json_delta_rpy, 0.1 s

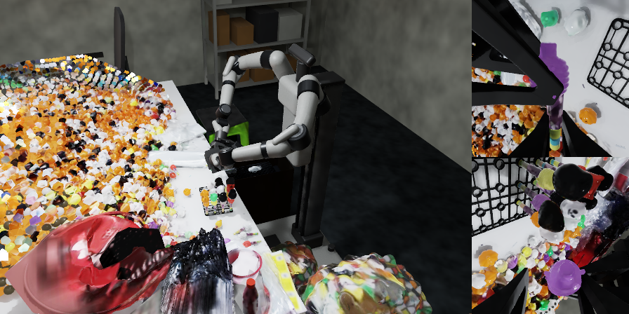R 393 11 169, 40 68 -61, -12 70 71, 42. L 429 31 171, 3 -71 -71, -11 70 -71, 10. Camera 868 1480 1242, -30 -77 -56, -93 36 0

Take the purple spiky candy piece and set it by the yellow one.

{"right": {"position": {"x": 2.2, "y": -3.6, "z": 0.6}, "rotation": {"roll": -0.8, "pitch": 0.5, "yaw": 0.1}, "grip": 0.48}, "left": {"position": {"x": -3.6, "y": 10.0, "z": 2.9}, "rotation": {"roll": 0.9, "pitch": 0.3, "yaw": -0.3}, "grip": 0.00}}
